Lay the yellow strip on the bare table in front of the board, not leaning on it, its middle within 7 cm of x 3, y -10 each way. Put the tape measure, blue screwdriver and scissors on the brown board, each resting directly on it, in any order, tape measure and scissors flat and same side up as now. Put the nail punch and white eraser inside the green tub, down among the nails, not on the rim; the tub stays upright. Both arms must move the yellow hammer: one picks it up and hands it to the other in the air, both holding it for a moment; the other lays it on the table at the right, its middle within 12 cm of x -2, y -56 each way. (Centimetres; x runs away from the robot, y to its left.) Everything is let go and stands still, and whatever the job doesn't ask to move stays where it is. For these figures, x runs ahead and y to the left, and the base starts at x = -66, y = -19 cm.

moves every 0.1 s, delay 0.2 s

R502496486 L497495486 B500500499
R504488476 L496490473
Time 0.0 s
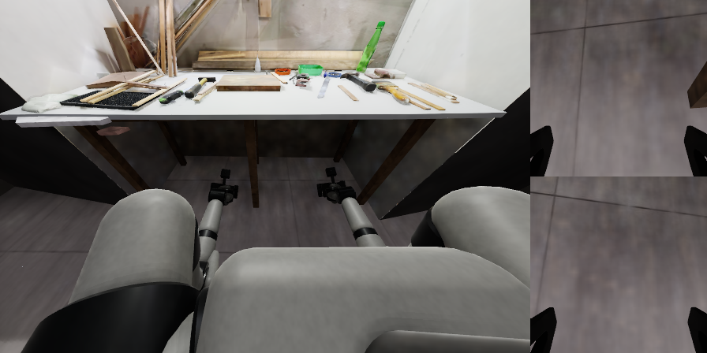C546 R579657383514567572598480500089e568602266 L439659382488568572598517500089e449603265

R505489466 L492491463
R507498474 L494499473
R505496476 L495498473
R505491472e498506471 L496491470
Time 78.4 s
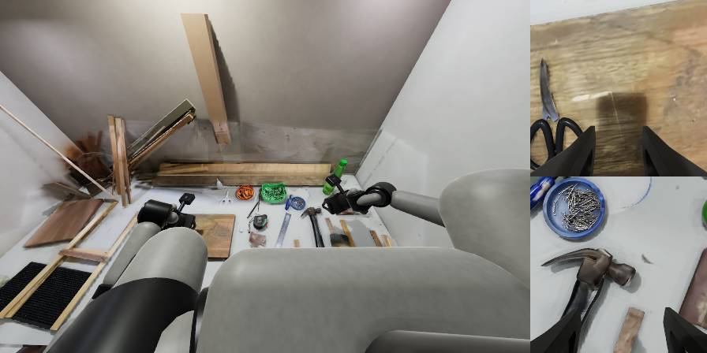C546 R569642340479586546591500542056e619558259 L425650320505595530598501482031e429595228

L532497511500503498500e501502514
L533498510500504498500
L530497511500503499500
L531497511501503499500
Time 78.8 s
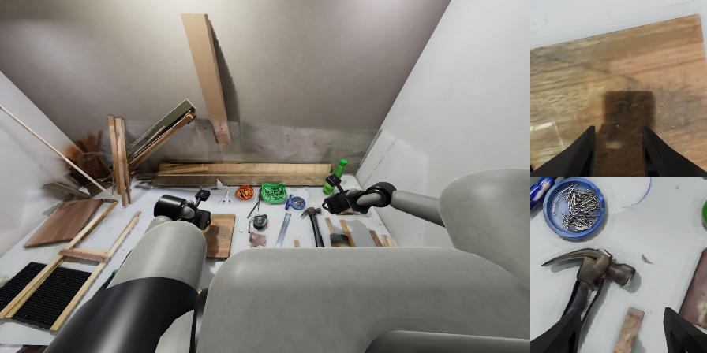C546 R569642340479586546591500542056e619558259 L439650324511595530597496477031e431598233

L530496512501503498500
L530497511501503498500e504501515
L531497512501503499500e503501517
L532498511501504498500
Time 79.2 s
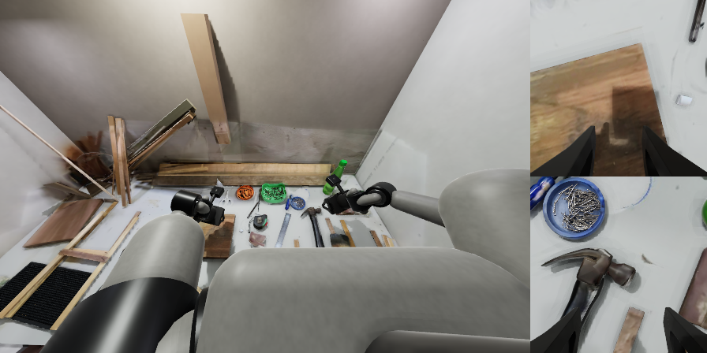C546 R569642340479586546591500542056e619558259 L453649328516594530596493472031e435600238

L532497512501503497500
L533498512501503497500
L532498511502503498500
L530498512502502499500
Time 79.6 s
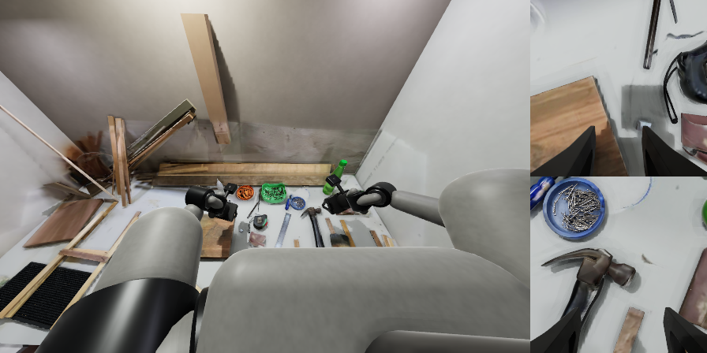C546 R569642340479586546591500542056e619558259 L467649332522593530594489466031e438602244

L531498513502502499500
L532498513e513502516
L531498513502501500500
L534497512502502498500
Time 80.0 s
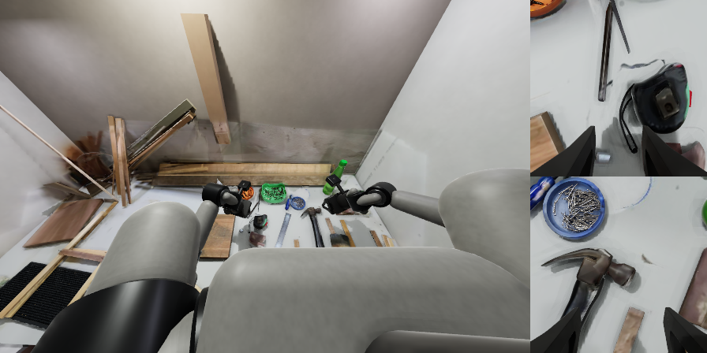C546 R569642340479586546591500542056e619558259 L480649336525592531592487462031e444604249

L533497512502501499500
L530498512502500500500
L533498513
L533498512502500500500e531505510
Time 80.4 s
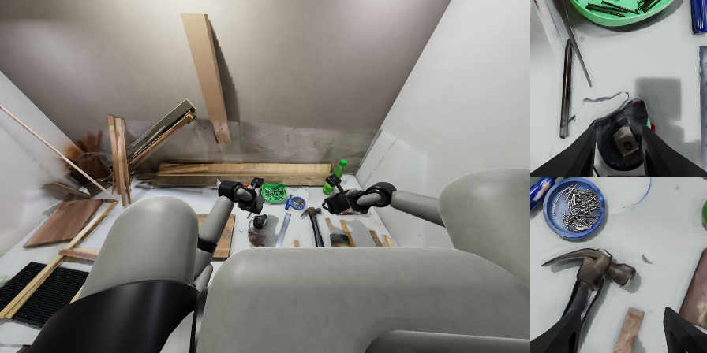C546 R569642340479586546591500542056e619558259 L494649341528590533591486460031e451606255

L533497513e534505509
L536498510501500500500
L536502507
L532502510500498503500
